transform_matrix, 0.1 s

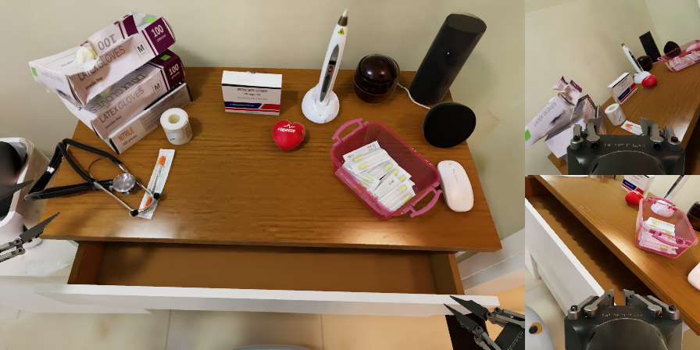R 206 -278 34, 64 45 -63, 71 -66 26, 14. L 332 372 156, 74 -65 -21, -65 -59 -48, 61. Camera 113 38 627, 49 0 -87, 1 -100 1
right matrix: 0.296 0.708 0.641 0.206 0.608 -0.657 0.445 -0.278 0.736 0.258 -0.626 0.034; gripper: 0.014
left matrix: -0.185 -0.652 0.736 0.332 -0.485 -0.591 -0.645 0.372 0.855 -0.476 -0.207 0.156; gripper: 0.061

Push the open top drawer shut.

right matrix: 0.251 0.739 0.625 0.193 0.637 -0.612 0.468 -0.250 0.729 0.281 -0.624 0.014; gripper: 0.001
left matrix: -0.254 -0.655 0.712 0.336 -0.495 -0.544 -0.677 0.360 0.831 -0.524 -0.186 0.150; gripper: 0.051
